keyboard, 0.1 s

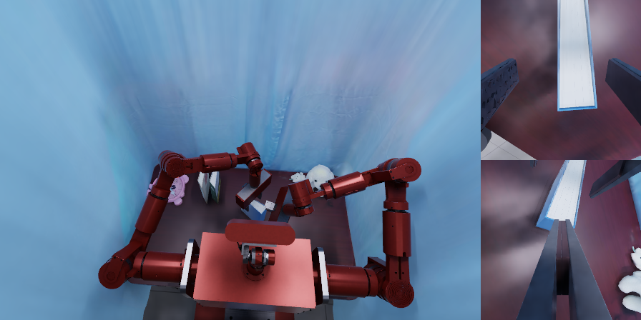R 129 989 413, -25 89 38, 37 -27 89, 0. L 68 1039 464, 3 100 0, 70 -1 72, 73. Camera 1222, 1 83 55, 100 -1 0

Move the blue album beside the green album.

L> x1
